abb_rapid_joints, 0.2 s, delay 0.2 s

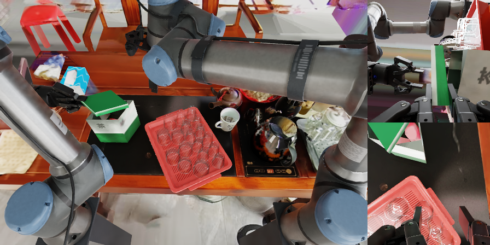R joints -29 -104 -91 -65 94 -21, 405 109 235, 3 19 -98, 99 -14 0, 47. L joints -42 -112 -111 -137 57 -95, 359 364 193, -14 -99 1, -8 1 -100, 21. Camera -113 -4 753, 57 2 -82, 3 -100 -1
T_ROB_R: MoveAbsJ [-28.7,-104.2,-90.7,-64.9,93.9,-21.3], vmax, fine, tool0;
T_ROB_R: g_MoveTo 47.4;
T_ROB_L: MoveAbsJ [-41.5,-112.4,-111.2,-137.2,56.7,-95.4], vmax, fine, tool0;
T_ROB_L: g_MoveTo 20.7;

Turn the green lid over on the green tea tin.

T_ROB_R: g_MoveTo 48.3;
T_ROB_L: MoveAbsJ [-41.6,-107.7,-108.5,-144.2,56.5,-139.6], vmax, fine, tool0;
T_ROB_L: g_MoveTo 0.3;
